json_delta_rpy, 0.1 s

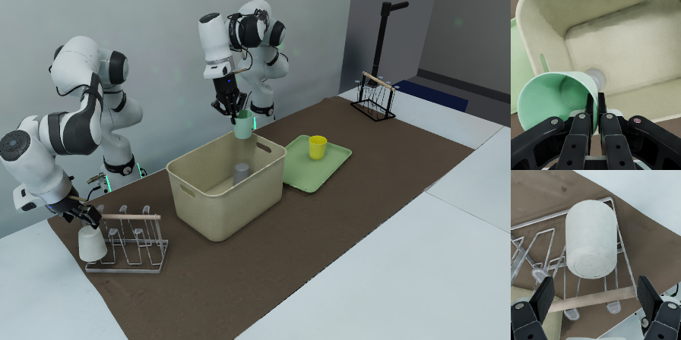R 479 -714 195, -19 26 -95, -86 -51 3, 81. L 447 -143 304, 24 5 -97, -18 -98 -10, 7. Camera 1403 -896 935, -61 55 -57, 67 75 0

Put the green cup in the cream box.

{"right": {"position": {"x": -0.8, "y": 1.7, "z": -12.0}}, "left": {"position": {"x": 10.3, "y": 1.7, "z": -16.4}, "rotation": {"roll": 0.0, "pitch": 0.2, "yaw": -0.3}, "grip": 0.00}}
